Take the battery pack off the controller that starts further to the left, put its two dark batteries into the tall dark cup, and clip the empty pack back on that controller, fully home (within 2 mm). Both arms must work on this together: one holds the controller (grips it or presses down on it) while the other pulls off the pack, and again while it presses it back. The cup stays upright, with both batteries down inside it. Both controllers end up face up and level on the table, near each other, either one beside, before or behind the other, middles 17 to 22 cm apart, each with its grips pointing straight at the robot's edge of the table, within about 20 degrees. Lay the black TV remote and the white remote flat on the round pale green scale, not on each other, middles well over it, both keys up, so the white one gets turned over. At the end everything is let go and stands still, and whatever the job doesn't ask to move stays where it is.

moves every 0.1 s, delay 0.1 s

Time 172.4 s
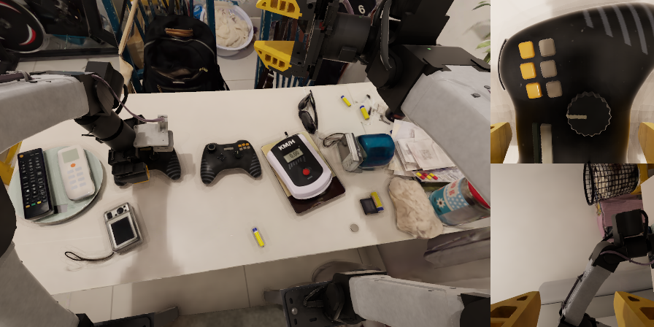C562 R512552333403506524503599487050 L454637319521598504520499402089

L501430508505500499500
L501445508507500499500
L501466506506500499500
L501484499
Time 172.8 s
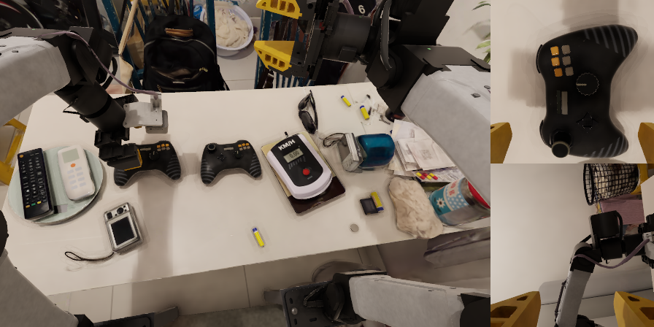C562 R512552333403506524503599487050 L454622321521598505520501402089

L501489497
L501489499
L501489499
L501490500
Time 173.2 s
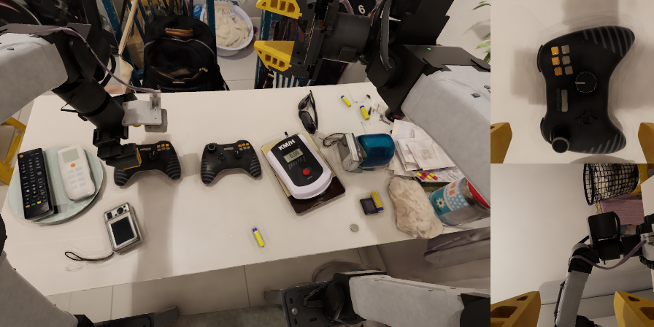C562 R512552333403506524503599487050 L454621321521598504520500402089

L501492500
L501493500
L501496500
hold
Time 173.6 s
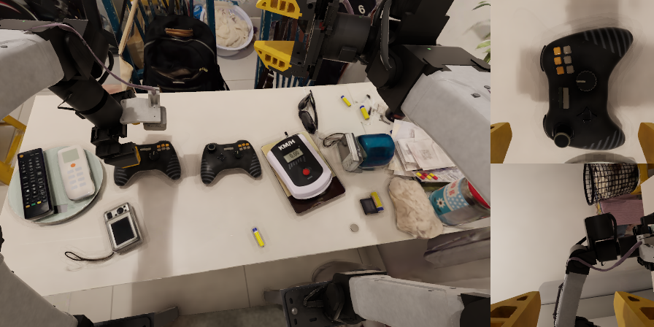C562 R512552333403506524503599487050 L454619321521598506520502402089

hold
hold
hold
hold
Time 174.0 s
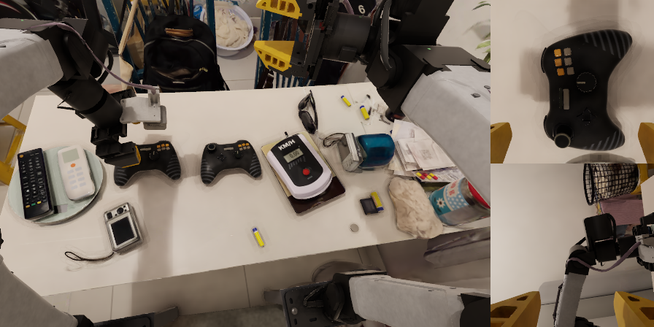C562 R512552333403506524503599487050 L454619321522597506520502402089

hold
hold
hold
hold
